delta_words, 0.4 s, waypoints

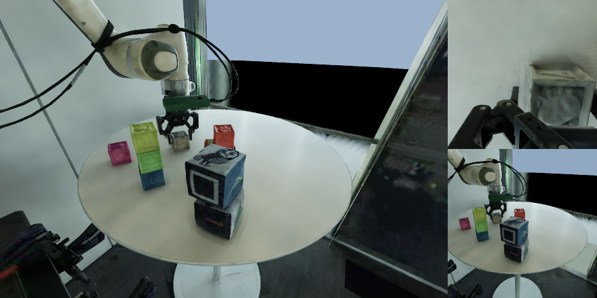R -154 294 572, -1 100 0, -87 -1 -50, 74. Camera 324, 1 49 87, 100 -3 0

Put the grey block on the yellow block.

R up 1 near 1 tipright 1 close 53
